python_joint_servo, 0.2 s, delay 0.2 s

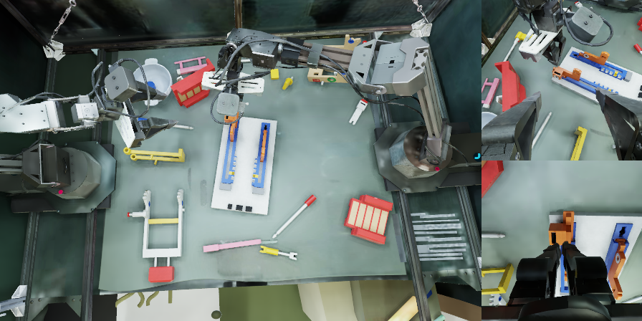R joints -24 37 -27 15 81 -105, 154 29 91, -26 9 -96, -19 -98 -4, 0. L joints 10 -43 50 20 28 -25, 87 170 241, 28 -78 -56, -93 -35 2, 63. Camera -204 20 861, 26 -1 -97, -6 -100 -1
right.servo_j([-0.416, 0.639, -0.472, 0.270, 1.412, -1.825])
right.gripper.move(0.000)
left.servo_j([0.166, -0.745, 0.879, 0.344, 0.484, -0.429])
left.gripper.move(0.063)

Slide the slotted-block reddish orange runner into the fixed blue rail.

right.servo_j([-0.456, 0.686, -0.510, 0.248, 1.456, -1.859])
